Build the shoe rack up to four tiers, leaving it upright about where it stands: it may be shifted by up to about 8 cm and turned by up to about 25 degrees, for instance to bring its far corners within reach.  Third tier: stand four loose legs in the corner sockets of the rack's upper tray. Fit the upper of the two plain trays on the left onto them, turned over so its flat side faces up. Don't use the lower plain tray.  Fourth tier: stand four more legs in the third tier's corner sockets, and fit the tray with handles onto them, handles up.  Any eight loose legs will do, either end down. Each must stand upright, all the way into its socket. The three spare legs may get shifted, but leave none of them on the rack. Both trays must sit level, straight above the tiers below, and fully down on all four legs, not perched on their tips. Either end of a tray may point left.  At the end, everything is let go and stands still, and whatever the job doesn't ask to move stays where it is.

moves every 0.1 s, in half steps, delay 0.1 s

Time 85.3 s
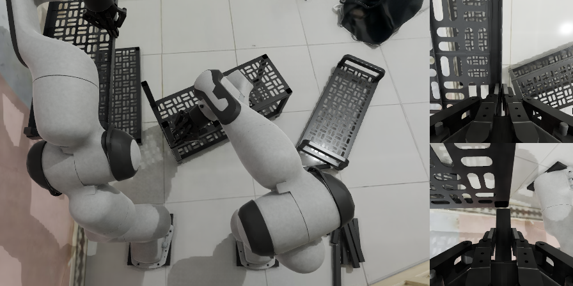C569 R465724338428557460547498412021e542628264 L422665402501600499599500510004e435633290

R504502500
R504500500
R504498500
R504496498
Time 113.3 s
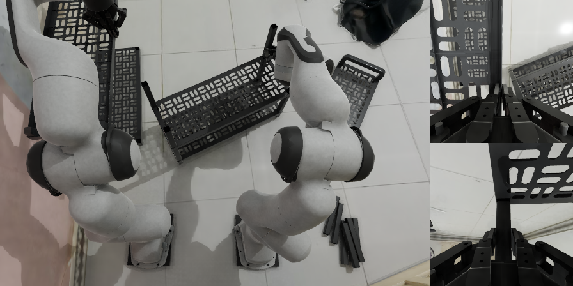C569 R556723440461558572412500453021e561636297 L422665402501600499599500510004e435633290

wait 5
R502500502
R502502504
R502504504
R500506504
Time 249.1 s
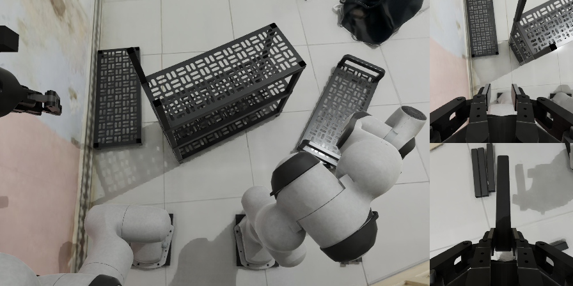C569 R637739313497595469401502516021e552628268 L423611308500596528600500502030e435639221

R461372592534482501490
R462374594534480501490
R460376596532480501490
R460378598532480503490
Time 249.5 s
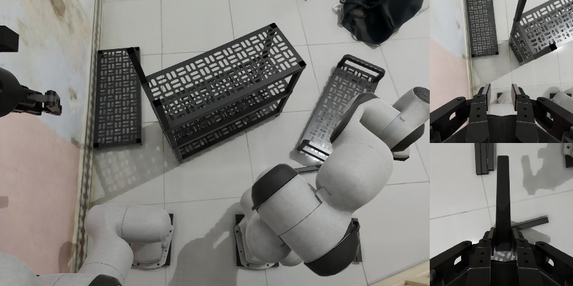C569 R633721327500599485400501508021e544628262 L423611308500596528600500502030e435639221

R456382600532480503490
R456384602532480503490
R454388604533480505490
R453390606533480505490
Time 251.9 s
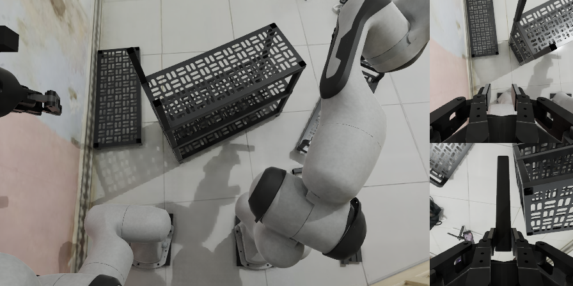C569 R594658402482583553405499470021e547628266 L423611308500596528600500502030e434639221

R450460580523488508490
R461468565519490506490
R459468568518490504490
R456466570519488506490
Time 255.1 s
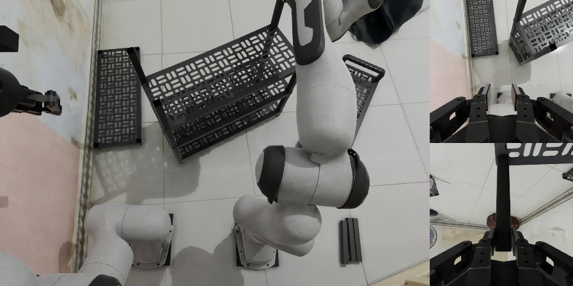C569 R556655441460559570413498452021e552630283 L423611308500596528600500502030e434639221

hold
hold
hold
hold
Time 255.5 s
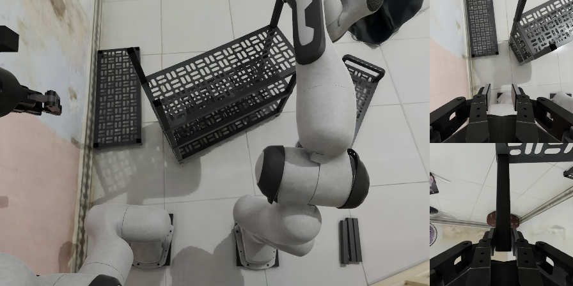C569 R556655442460557571413499452021e551630283 L423611308500596528600500502030e434639221

R502498496
R502498496
R502498496
R500498496
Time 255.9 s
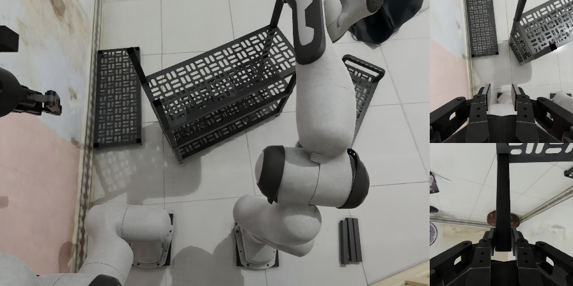C569 R556655442460557572412499452021e551630283 L423611308500596528600500502030e434639221

R498498496
hold
hold
hold
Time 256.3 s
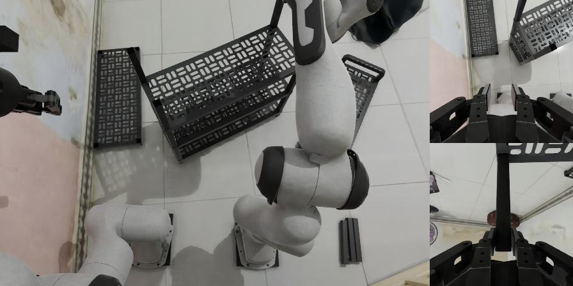C569 R556655441460557572412499452021e551630283 L423611308500596528600500502030e434639221

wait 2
R502502502
R502502504
R502504504
R502504504
R500506504
R500506504
R500510504
R500512504
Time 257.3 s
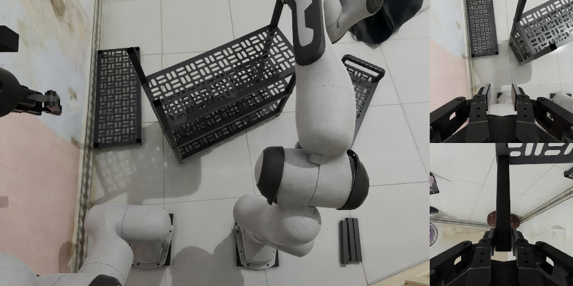C569 R556656441460557571412499452021e551630283 L423611308500596528600500502030e434639221

R500518504
R500520506
R500518506
R500522504
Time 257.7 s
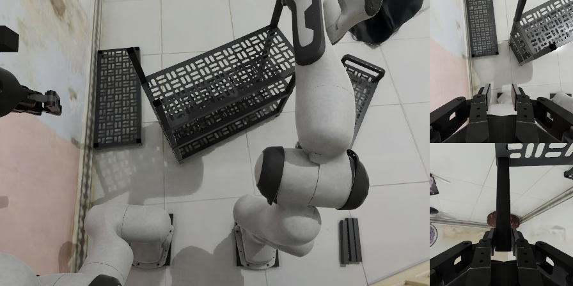C569 R556658441460557572412499452021e551630283 L423611308500596528600500502030e434639221

R498522504
R499518506
R499516506
R499516506
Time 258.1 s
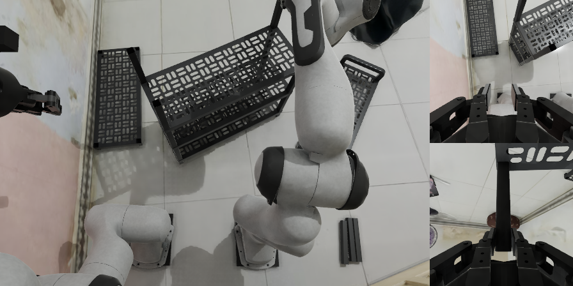C569 R557661441460558571412499452021e551630283 L423611308500596528600500502030e434639221

R499512506
R499510506
R498510504
R498510504
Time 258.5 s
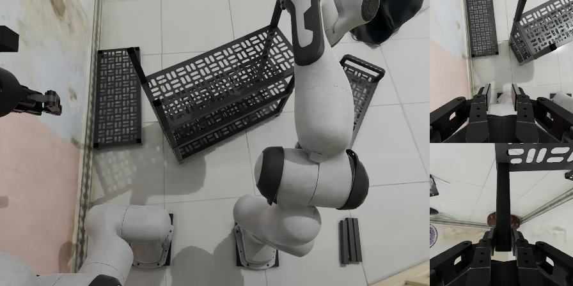C569 R556661441460557572412499452021e551630283 L423611308500596528600500502030e434639221

R498510504
R498510504
R498510504
R500510504
R500510504
R500510504
R500510504
R500504502
R500500500
R500500500500500500529
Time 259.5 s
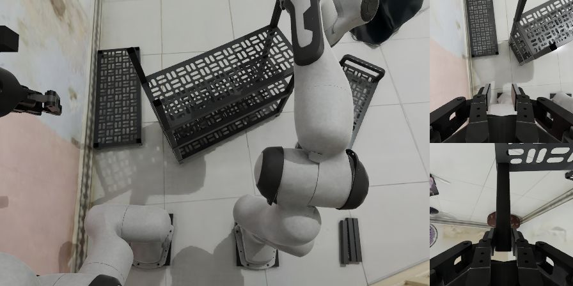C569 R556661441460557572412499452021e551630283 L423611308500596528600500502030e434639221

R500500500500500500529
R500500500500500500529
R500492502500500500521
R500482504502500500513
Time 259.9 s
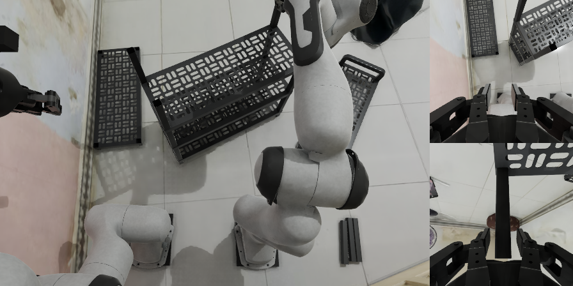C569 R556663441460558571412499452045e551630283 L423611308500596528600500502030e434639221

R500480504504500500505
R500480504
R500484502
R500490500
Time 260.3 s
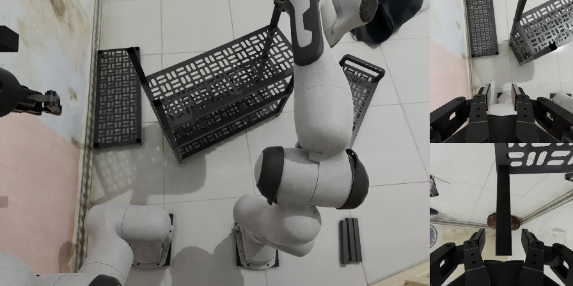C569 R556662441460557572412500452050e551630283 L423611308500596528600500502030e434639221

R500496500
hold
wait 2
R512478477
R524456454
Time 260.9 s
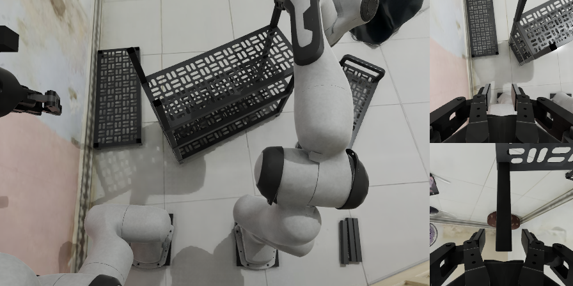C569 R557661441460557572412500452050e551630282 L423611308500596528600500502030e434639221

R535436433
R537426419
R527446434
R512474453
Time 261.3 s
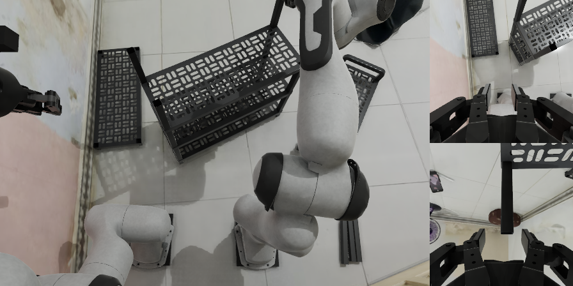C569 R562650434461555573412501452050e550629277 L423611308500596528600500502030e434639221

R500500474
R495516484492500503500
R495520488492500503500
R495516488494500502500
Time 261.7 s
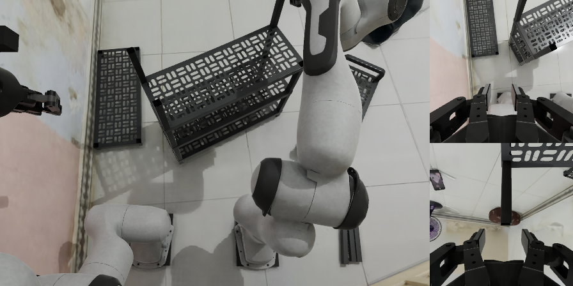C569 R563649432460556573413501452050e549629275 L423611308500596528600500502030e434639221

R497510490
R499504492
R500500494
R500498494
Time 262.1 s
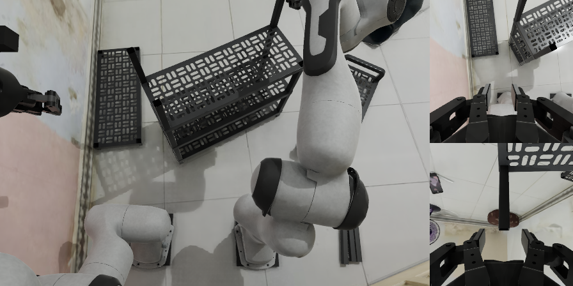C569 R563650431460557572412499452050e548629274 L423611308500596528600500502030e434639221

R498498496
hold
hold
hold
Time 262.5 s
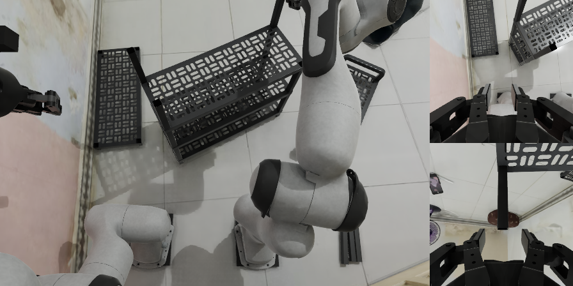C569 R562650430460557572412499452050e548629274 L423611308500596528600500502030e434639221

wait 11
R510508501498502498500e502500504
R534532497492504497500e507500507
R571570490483510491500e511502511
R615614478471516488500e520502518
R653654461461522485500e526504524
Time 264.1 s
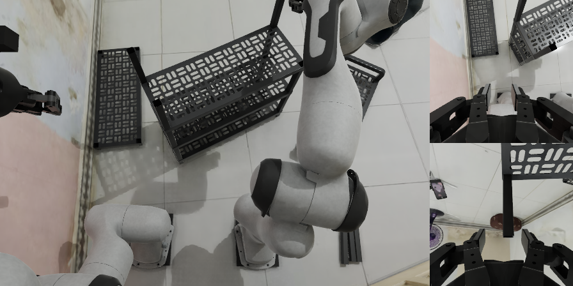C569 R570657429465562570410500455050e549629275 L423611308500596528600500502030e434639221

R683688437453526484500e534504527
R705712407444528483500e539506529
R646654426459520489500e530504522
R648662401453522490500e532506521
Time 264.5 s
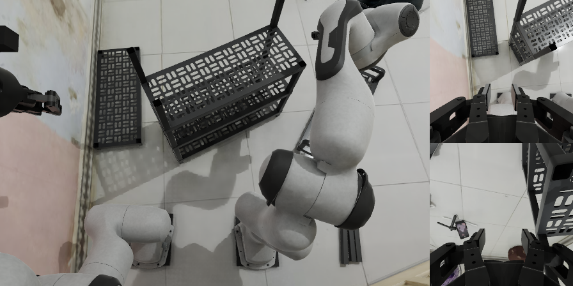C569 R599686417481581556405499469050e554629278 L423611308500596528600500502030e434639221

R660676368445526489500e536506519
R619634392457520490500e527506512
R637656358451522490500e535508513
R644674319443524489500e543510514
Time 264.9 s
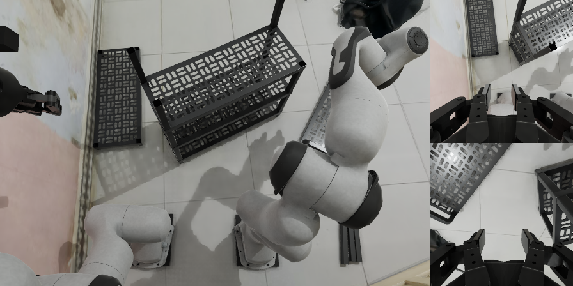C569 R624712396493594533402499482050e560630280 L423611308500596528600500502030e434639221

R606634355453518492500e533508511
R610648322447520494500e541510511
R607652292441520495500e547512508
R577612339455516496500e537508505
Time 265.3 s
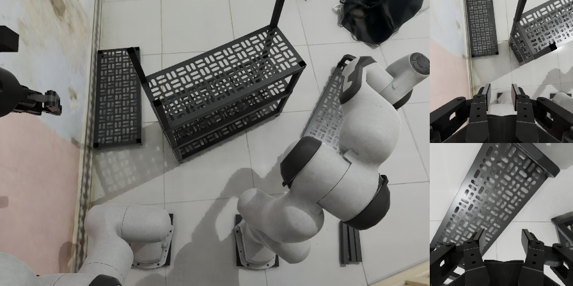C569 R642735367499600506400499493050e565632281 L423611308500596528600500502030e434639221

R573620315452516496500e542510502
R563618294448516496500e544512500
R555624265442514497500e548514498
R542622256442514499500e552516496
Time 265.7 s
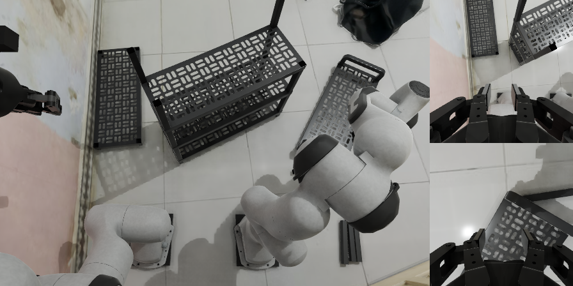C569 R652751339500598482400500500050e571633281 L423611308500596528600500502030e434639221

R527606273446510500500e550516496
R514586302454508502500e544514494
R505564341462506503500e536512495
R500544382470504502500e528510496
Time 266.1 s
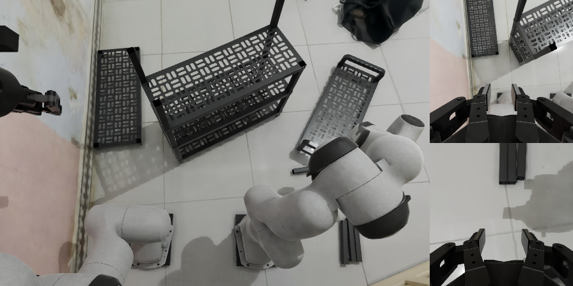C569 R655766304497591458400499505050e578635280 L423611308500596528600500502030e434639221

R498526424480502500500e518506499
R499512464488500499500e508504501
R501504488494498499500
hold
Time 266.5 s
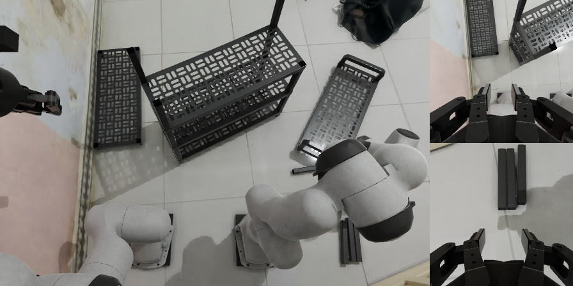C569 R655770295496587451400499507050e580636279 L423611308500596528600500502030e434639221

hold
hold
R503524486496498498493
R500550472496500498493
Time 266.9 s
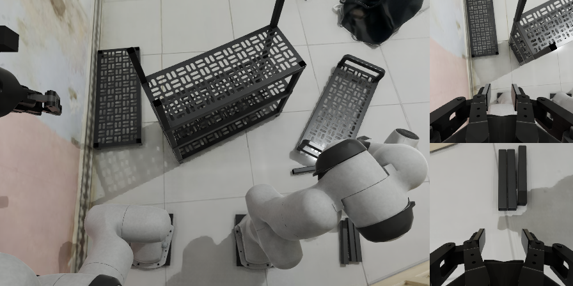C569 R655770294497587451400500506048e581636279 L423611308500596528600500502030e434639221

R499568464498500500495
R499580464
R501578466
R504568472
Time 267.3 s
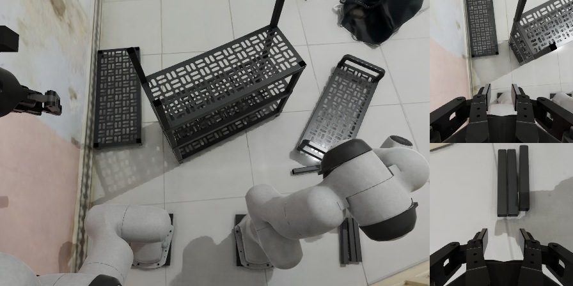C569 R654779288496586449400499506043e585638280 L423611308500596528600500502030e434639221

R504552480
R505542486
R505534490
R505532490
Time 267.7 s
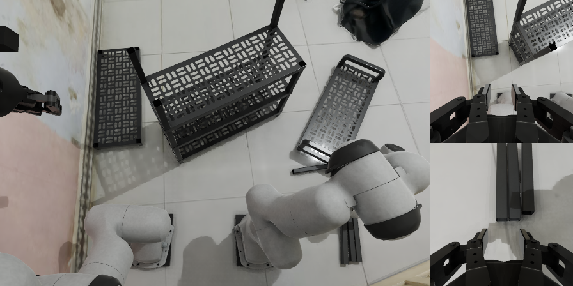C569 R654785285496586449400499506043e589641280 L423611308500596528600500502030e434639221

R505528490
R505526492
R505526492
R503526494
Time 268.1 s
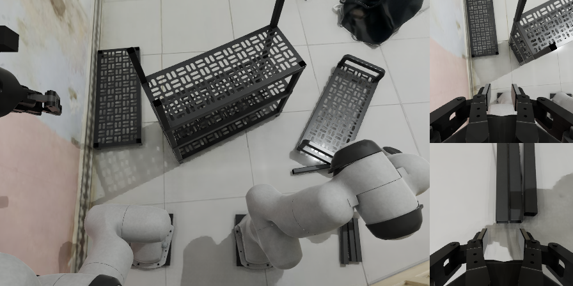C569 R654788283496586449400499506043e591642281 L423611308500596528600500502030e434639221

R503526494
R504522496
R504516498
R504512500
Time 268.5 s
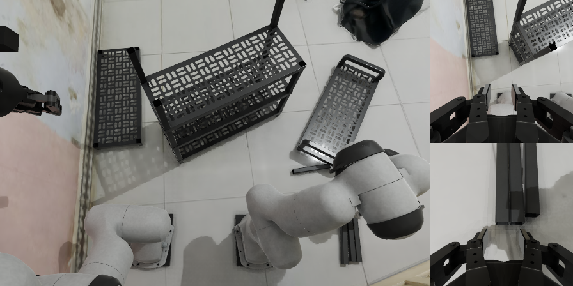C569 R654790282496586449400499506043e592643281 L423611308500596528600500502030e434639221

R506510501
R506508501
R506508501
R504508500
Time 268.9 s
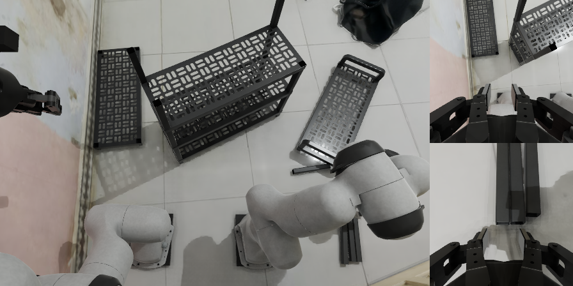C569 R654790283496586449400499506043e592643281 L423611308500596528600500502030e434639221

R502506500
R500504500
hold
hold
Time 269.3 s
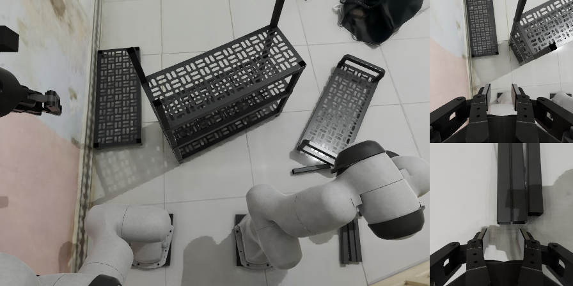C569 R654791282496587450400499506043e593643281 L423611308500596528600500502030e434639221

R499498490
R498498480
R498498472
R497498466
R495496468
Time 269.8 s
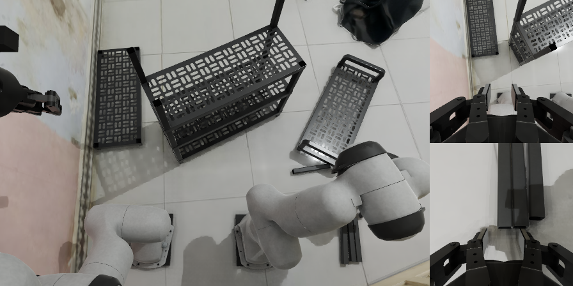C569 R655792279496586450400500506043e593643280 L423611308500596528600500502030e434639221

R496494472
R494492476
R494490478
R494490480
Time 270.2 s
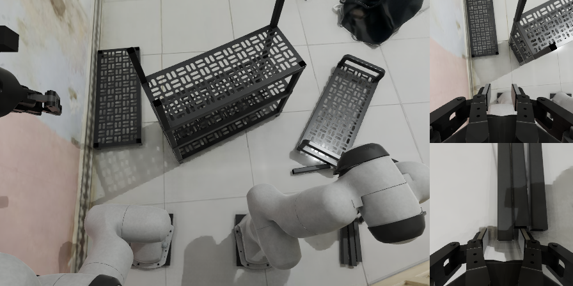C569 R655792276496586450400500507043e593643279 L423611308500596528600500502030e434639221

R494488478
R494488480
R495488484
R495488488
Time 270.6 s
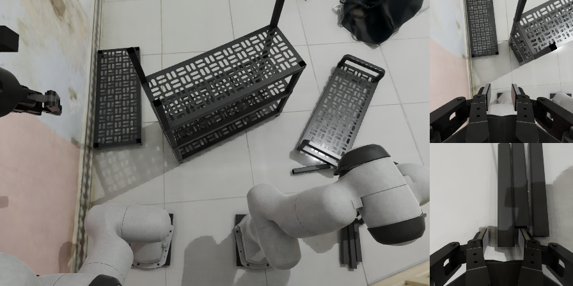C569 R655792273496586450400500507043e593643278 L423611308500596528600500502030e434639221

R495488492
R494488495
R496488496
R498490498
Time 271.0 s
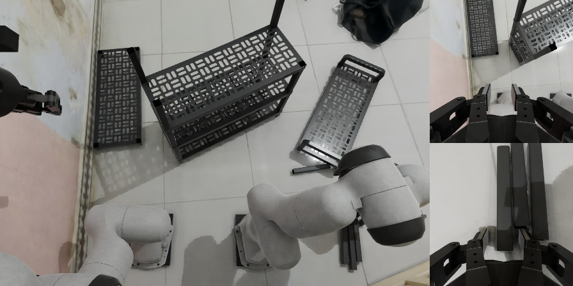C569 R654792272496586450400500507043e593642278 L423611308500596528600500502030e434639221

R500492500500498500460
R500496502500500500460
R500500502500500500461
R500502502500500500469
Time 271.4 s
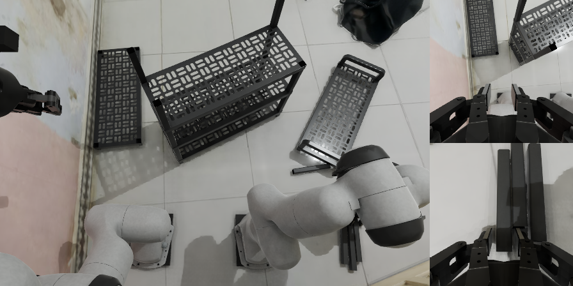C569 R654791272497587450400500506022e592642277 L423611308500596528600500502030e434639221

R500504502500500500478
R500504502500500500479
R500504502500500500479
R500504502500500500479
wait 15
R500480500
R500456500
R497416508502500500490
R493374515506500500490
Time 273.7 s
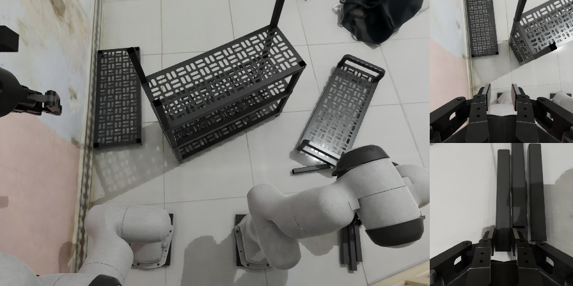C569 R654790273497587450400500506021e589640276 L423611308500596528600500502030e434639221

R481342536514496501490
R468326553520492500490
R463362539516494501490
R453368542518492502490
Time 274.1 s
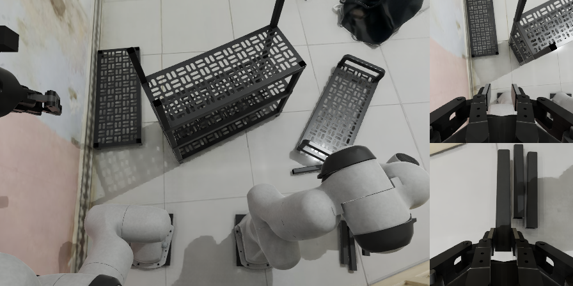C569 R656771281500591458400501503021e577634273 L423611308500596528600500502030e434639221

R446370549522492504490
R443362561528490504490
R442348569530488503490
R436342572532486503490
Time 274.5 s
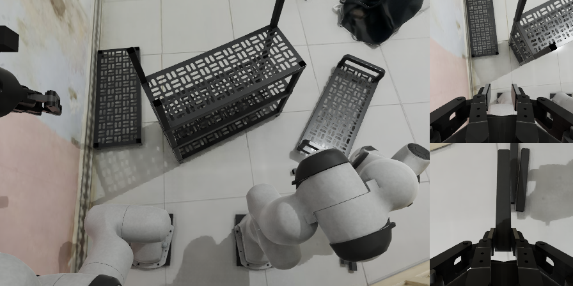C569 R652756291501596471400501499021e561630269 L423611308500596528600500502030e434639221

R432342572534486503490
R430346572537484505490
R432350572537484505490
R432352572539484507490
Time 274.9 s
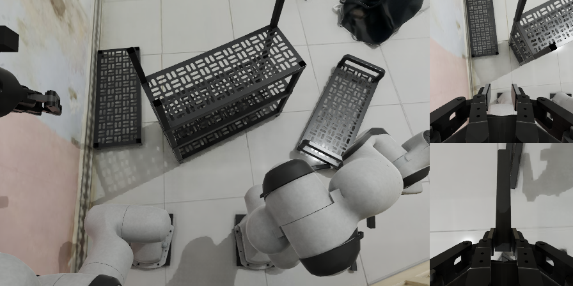C569 R645735304502599488400501492021e545628263 L423611308500596528600500502030e434639221

R434352574539484507490
R436354576539484509490
R434354578539484509490
R434356580539484511490
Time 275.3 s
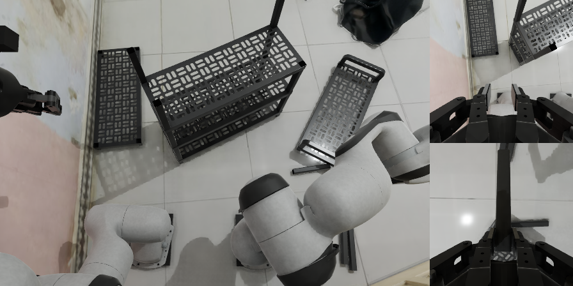C569 R638716317501600507401501486021e535630256 L423611308500596528600500502030e434639221

R433358582539482511490
R433360584539482511490
R431362584537482511490
R429366586537480513490
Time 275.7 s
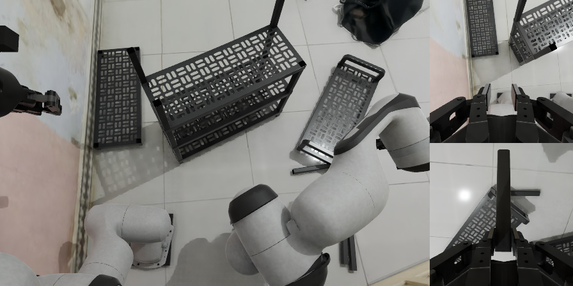C569 R631698331496597525402501481021e532631252 L423611308500596528600500502030e434639221

R427368588537480513490
R425370593537480513490
R425372593537480513490
R422376595537480515490
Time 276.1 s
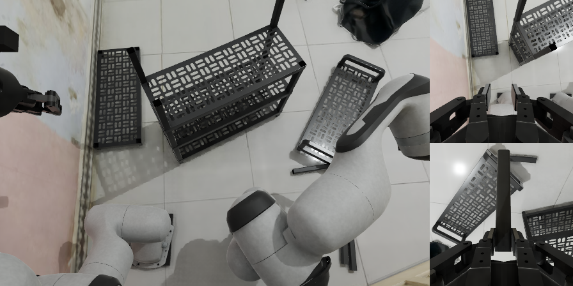C569 R622679348489589544404501473021e532631249 L423611308500596528600500502030e434639221

R420380595537480515490
R418386597537480515490
R416390599535478515490
R423404591531480515490
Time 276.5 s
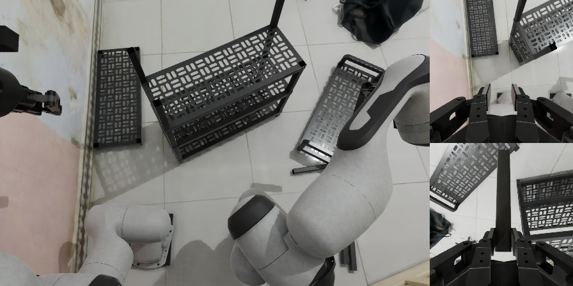C569 R611664364479579558406500467021e535631248 L423611308500596528600500502030e434639221

R431416582529482512490
R438426575527484510490
R454444554521488506490
R450446552519488506490
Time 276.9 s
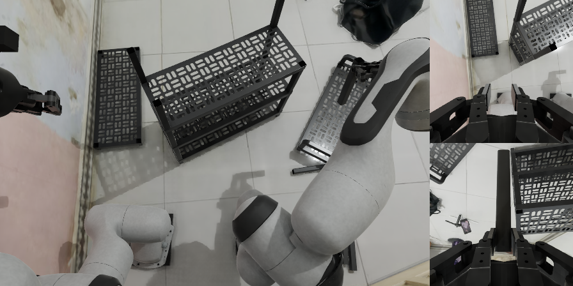C569 R604657374473571565407499462021e537630249 L423611308500596528600500502030e434639221

R445446557521488506490
R435440566523488506490
R446448551518490504490
R442452551518490504490
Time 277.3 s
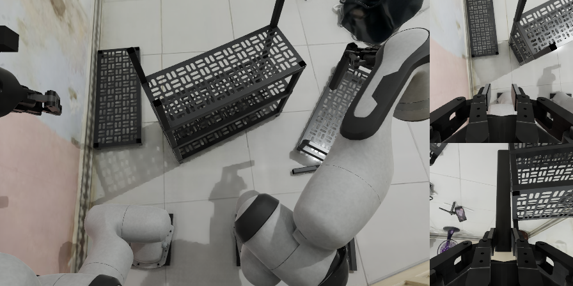C569 R597652383468565569409498459021e538630250 L423611308500596528600500502030e434639221

R438452553518490504490
R429450562521488506490
R440456549518490504490
R436462551518490504490
